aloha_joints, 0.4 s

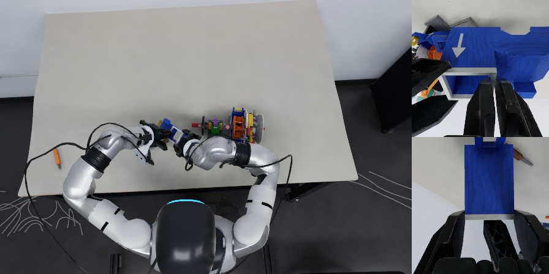R joints -79 -32 48 -14 -71 -72 51, 299 45 177, 57 44 -69, -79 52 -32, 44. L joints -88 71 -74 -1 65 -55 1, 323 79 165, 36 -56 -75, 61 75 -26, 3. Camera -10 -36 1051, 34 0 -94, -1 -100 -1
[-1.537, 1.236, -1.293, -0.012, 1.138, -0.966, 0.012, 0.04, -1.382, -0.557, 0.835, -0.238, -1.233, -1.256, 0.897, 0.53]

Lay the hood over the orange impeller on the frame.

[-1.540, 1.236, -1.292, -0.010, 1.137, -0.969, 0.011, 0.19, -1.383, -0.556, 0.839, -0.234, -1.223, -1.252, 0.912, 0.38]
